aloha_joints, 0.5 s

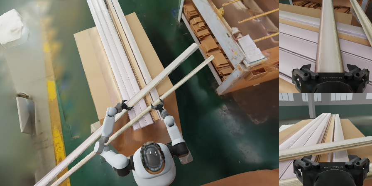R joints -82 77 29 114 9 -26 -7, 535 -209 143, 94 17 -31, 18 -98 0, 102. L joints 32 -56 12 -76 -20 30 44, 604 50 78, 35 -68 -64, -89 -46 -1, 102. Camera -1 15 1750, 38 -5 -92, -28 -96 -6
[0.557, -0.969, 0.203, -1.327, -0.341, 0.526, 0.774, 1.00, -1.430, 1.352, 0.511, 1.983, 0.153, -0.452, -0.129, 1.00]

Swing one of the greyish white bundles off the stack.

[0.551, -0.964, 0.252, -1.296, -0.375, 0.486, 0.743, 1.00, -1.430, 1.352, 0.511, 1.983, 0.153, -0.452, -0.129, 1.00]
